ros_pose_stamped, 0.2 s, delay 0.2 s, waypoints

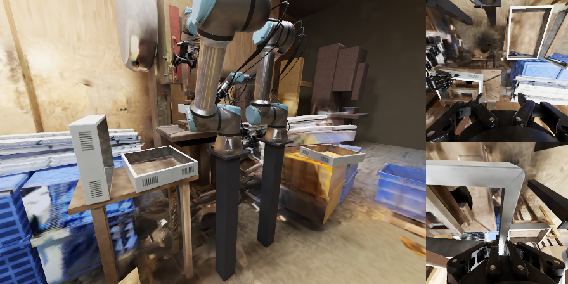R 461 4 316, 12 66 -74, -99 13 -4, 13. L 381 259 528, 47 1 -88, 0 100 2, 88. Camera -612 726 374, 79 -56 -25, -57 -82 0
right_pose: {position: {x: 0.4610, y: 0.0040, z: 0.3161}, orientation: {x: -0.622, y: 0.697, z: 0.221, w: 0.282}}
right_gripper: {position: 0.0135}
left_pose: {position: {x: 0.3813, y: 0.2595, z: 0.5281}, orientation: {x: 0.003, y: 0.970, z: 0.008, w: 0.244}}
left_gripper: {position: 0.0876}

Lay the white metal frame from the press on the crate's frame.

right_pose: {position: {x: 0.4599, y: 0.0047, z: 0.3186}, orientation: {x: -0.622, y: 0.696, z: 0.220, w: 0.284}}
right_gripper: {position: 0.0000}
